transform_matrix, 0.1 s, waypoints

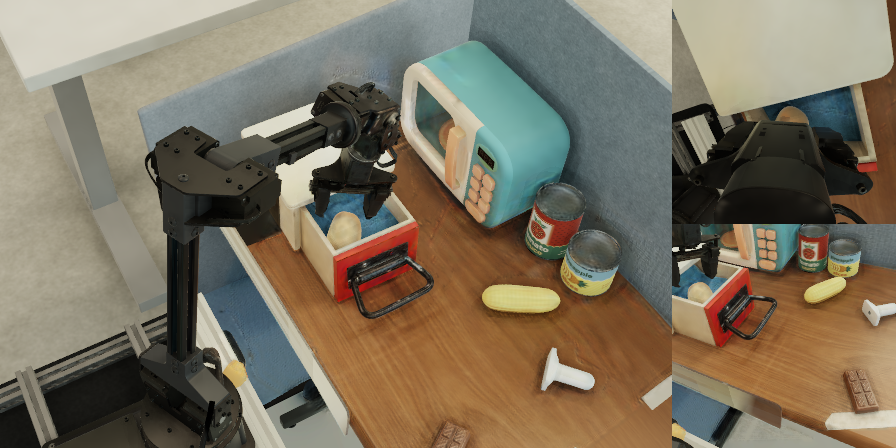R 258 156 102, -24 7 -97, 92 -29 -25, 48. Camera -56 -434 893, 29 56 -78, 89 -46 0
matrix: 0.300 0.923 -0.242 0.258 0.954 -0.290 0.074 0.156 -0.001 -0.253 -0.967 0.102; gripper: 0.048

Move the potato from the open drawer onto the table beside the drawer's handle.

matrix: 0.315 0.918 -0.239 0.259 0.949 -0.305 0.077 0.154 -0.002 -0.251 -0.968 0.092
